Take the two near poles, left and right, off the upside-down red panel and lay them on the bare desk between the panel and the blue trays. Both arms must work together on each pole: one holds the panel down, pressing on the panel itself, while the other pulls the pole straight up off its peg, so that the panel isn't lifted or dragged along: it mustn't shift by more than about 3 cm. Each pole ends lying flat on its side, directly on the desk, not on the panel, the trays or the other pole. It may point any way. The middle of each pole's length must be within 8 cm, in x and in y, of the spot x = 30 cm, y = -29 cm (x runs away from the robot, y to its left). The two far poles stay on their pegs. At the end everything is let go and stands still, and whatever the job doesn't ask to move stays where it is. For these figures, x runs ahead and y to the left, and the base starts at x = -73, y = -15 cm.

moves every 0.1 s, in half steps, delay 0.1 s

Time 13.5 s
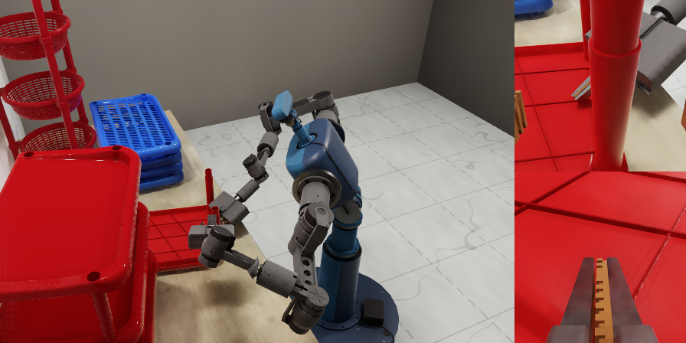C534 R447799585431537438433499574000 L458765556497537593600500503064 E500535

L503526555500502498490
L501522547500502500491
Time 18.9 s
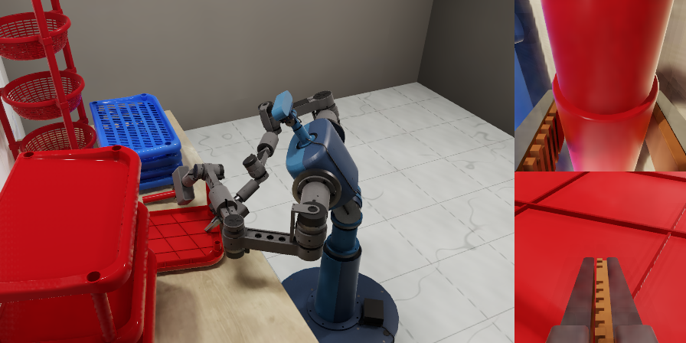C534 R447799585431537438433499574000 L410802647459574554522565427034 E500535

hold
hold
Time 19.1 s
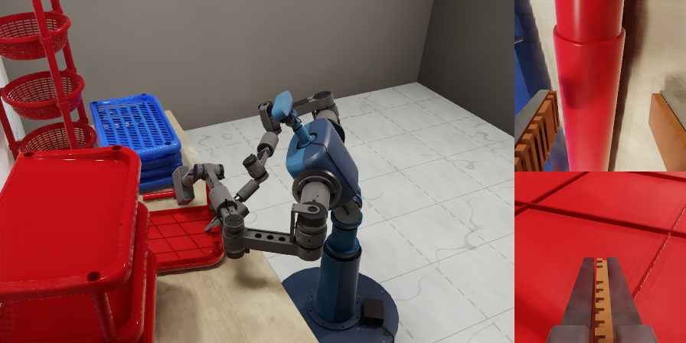C534 R447799585431537438433499574000 L410802647459574554522565427037 E500535

hold
hold
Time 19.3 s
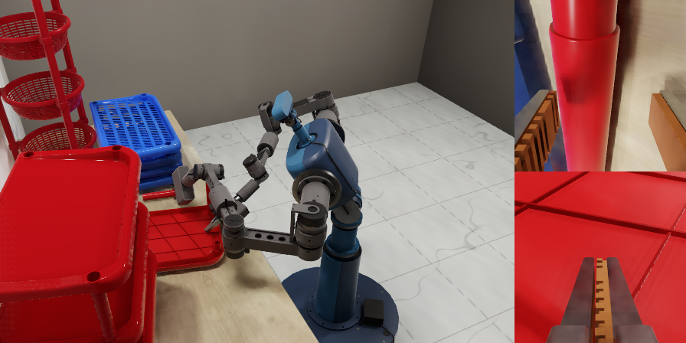C534 R447799585431537438433499574000 L410802647459574554522565427037 E500535

L500480492
L501462484
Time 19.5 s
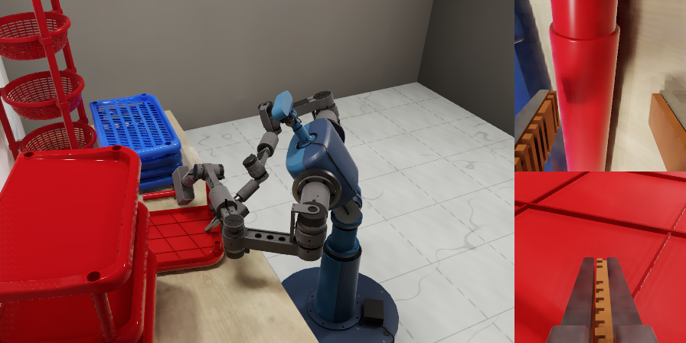C534 R447799585431537438433499574000 L410801647459574554521565427037 E500535

L511446463504498491500
L520440445509494484500
